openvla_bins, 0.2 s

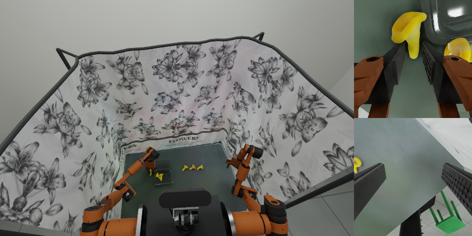R 422 403 1145, 1 69 73, 74 49 -47, 73. L -237 491 1353, -7 77 63, 98 16 -8, 23. Camera 1347, -2 -67 -74

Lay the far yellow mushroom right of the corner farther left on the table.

128 128 128 128 128 128 255 128 124 124 128 128 128 75
